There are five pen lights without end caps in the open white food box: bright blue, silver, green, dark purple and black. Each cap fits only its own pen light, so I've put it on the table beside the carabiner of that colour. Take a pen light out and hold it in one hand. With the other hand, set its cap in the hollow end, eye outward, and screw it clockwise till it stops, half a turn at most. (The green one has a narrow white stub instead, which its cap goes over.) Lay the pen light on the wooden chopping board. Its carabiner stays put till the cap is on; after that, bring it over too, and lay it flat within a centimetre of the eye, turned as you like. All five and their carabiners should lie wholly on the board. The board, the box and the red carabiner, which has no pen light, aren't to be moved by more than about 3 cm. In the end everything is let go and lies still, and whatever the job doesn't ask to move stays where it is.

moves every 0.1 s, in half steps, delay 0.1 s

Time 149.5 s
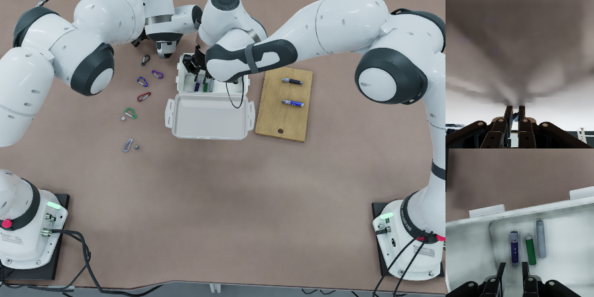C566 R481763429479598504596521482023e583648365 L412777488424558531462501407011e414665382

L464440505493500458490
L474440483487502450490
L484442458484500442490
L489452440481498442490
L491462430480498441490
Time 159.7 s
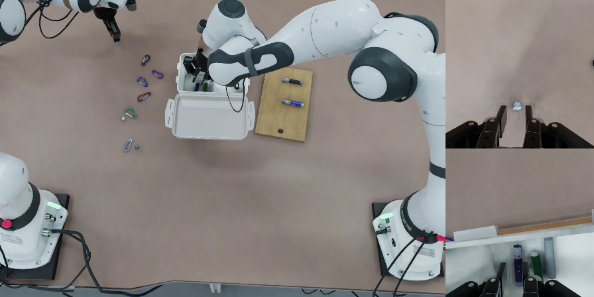C566 R479771433473596504594527481023e582654369 L405774480500600500548500412028e377641385

R486524515 L502518506
R481528517 L504524507
R479530519 L502528509
R482532516 L502530506
R484532515 L502530506
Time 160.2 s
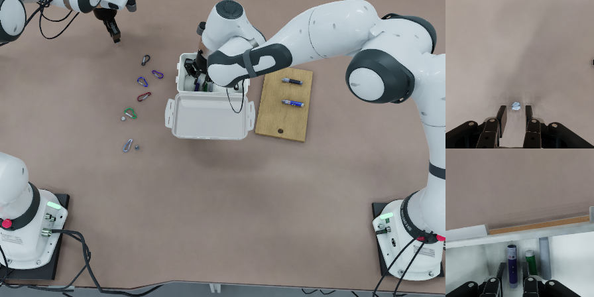C566 R480774432475597504595525481023e581655368 L405775479499600499548499412028e377642386

R485526516 L504526507
R483520517 L502522509
R483518517 L502518509
R483518517 L504516510
R483518517 L504516510
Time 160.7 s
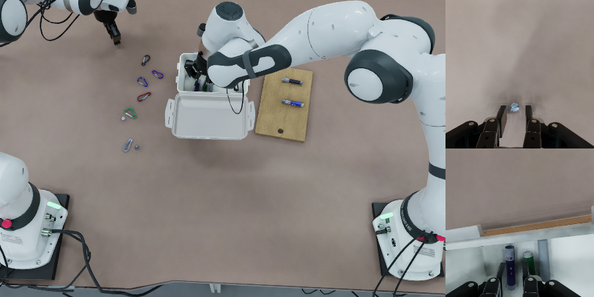C566 R480774432475597504595525481023e581656369 L405777479499600499548499412028e378642386

R484518515 L504514510
R487518512 L502514509
R491512511 L504510507
R494502508 L504506507
R498494504 L502500509
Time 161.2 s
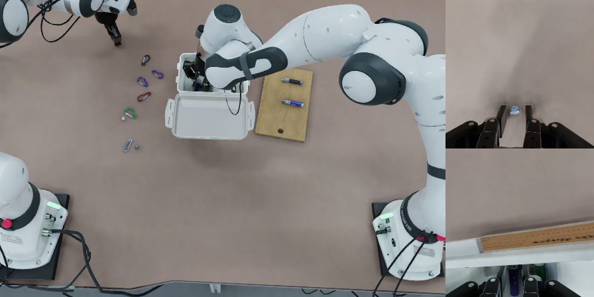C566 R478778434474597504595526481023e580659370 L405779479500600499548500412028e378643387

R501494501 L502498509
R504494499 L501496507
R503494497
R503494497
R503494497
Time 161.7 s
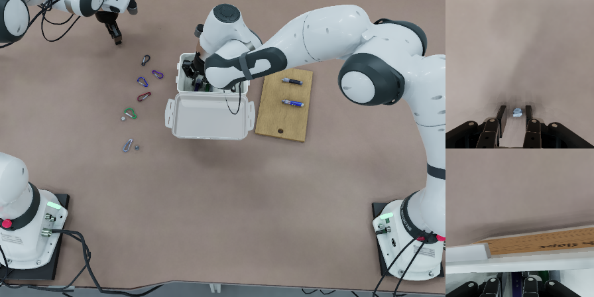C566 R478778434474597505595526482023e580659370 L405779481500600500548500412028e378644387

R503494497
R503494497
R503494497
R503494497
R504494496
R504496496
R504498496
R506500495
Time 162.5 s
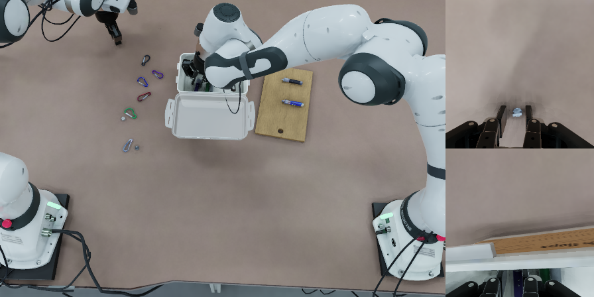C566 R477777435474596505595526482023e580659370 L405779480500600500548500412028e378644387

R506502495
R506502495
R504500496
hold
hold
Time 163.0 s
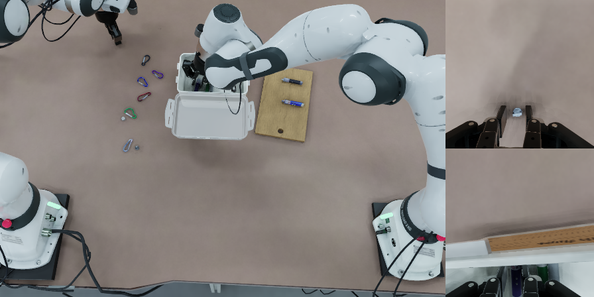C566 R478777434475597505595526482023e580659370 L405779480500600499548500412028e378644387

hold
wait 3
R501506501 L501502499
R500508500 L501506499
R500510500 L501508499
R497510500 L501508499
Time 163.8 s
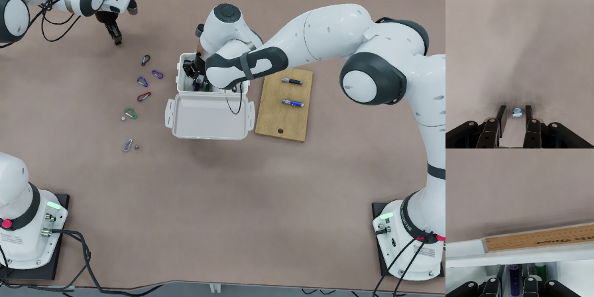C566 R479777434475597505595526481023e580658370 L405779480500600499548500412028e378644387

R496510501 L501510499
R496510504 L501510499
R496510504 L500512500
R496512504 L501512501
R496514504 L501512501
R494514505 L501514501
R494516505 L501516501
R494516505 L501518501
R493516507501500501477 L501518501501500499494
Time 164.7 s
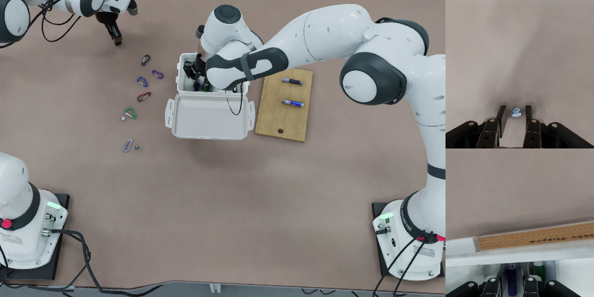C566 R479778433475597504595525481023e580658370 L405779480500600499548500412028e378644387

R493516507501500501477 L501520501501500499494
R493516507501500501477 L501522501501500499492
R493516507501500501487 L501524499
R493514507501500501487 L501520499501500499494
R493510507501500501487 L501518499
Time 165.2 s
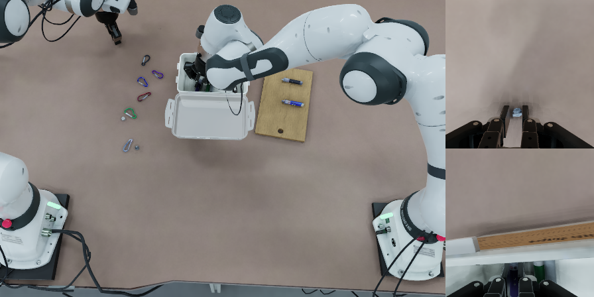C566 R479778433475597504595525481013e580658370 L405779480499600499548500412020e378644387

R493508507 L501516499501500499480
R493504507 L501514499501500499484
R494474505 L501512499501500499484
R495444507 L501510499501500499488
R495416507 L501510499501500499488
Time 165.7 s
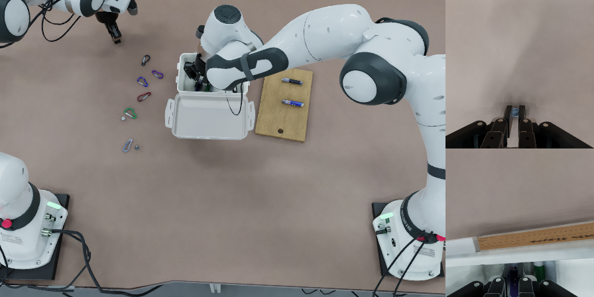C566 R479777434475597505595525481013e581657369 L405779480499600500548500412012e378644387

R501400507504488504490 L501508499501500499488
R510394502505476506490 L501506499
R517410495505466506490 L512478495502496496490
R527428492507462505490 L520450490500490494490
R530446489507464505490 L528428486501488492490
